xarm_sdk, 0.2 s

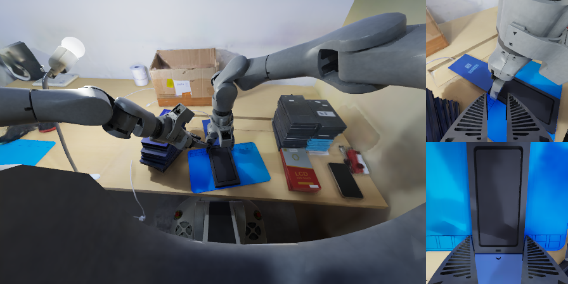R 280 1 20, 12 2 -99, -17 98 0, 104. L 240 76 111, 45 -49 -75, -74 -67 0, 40. Base. Head 0 47. Camera -234 26 624, 68 0 -73, 1 -100 0
right.set_servo_cartesian([280.2, 0.9, 19.6, -179.8, 6.8, -169.9])
right.set_gripper_position(737)
left.set_servo_cartesian([240.3, 76.1, 111.0, -179.8, -41.7, -48.1])
left.set_gripper_position(282)
base.move(0.0, 0.0, 0.0)
head.move(0.0, 46.9)

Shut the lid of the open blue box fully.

right.set_servo_cartesian([278.8, -2.9, 26.3, -180.1, 8.6, -170.2])
right.set_gripper_position(709)
left.set_servo_cartesian([240.2, 76.2, 110.8, -179.8, -41.7, -48.0])
left.set_gripper_position(287)
base.move(-0.2, -0.1, 0.0)
head.move(0.0, 46.8)
